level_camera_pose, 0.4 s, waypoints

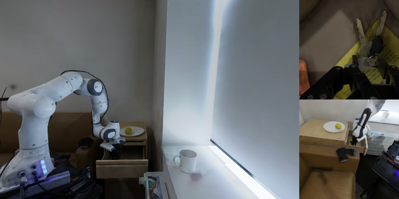R -281 687 1162, 0 100 -1, -78 0 63, 38. Camera 732, 0 13 99, 100 -2 0
R430672540500600499422500563038

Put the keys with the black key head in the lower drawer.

R431673540500600499425500566000
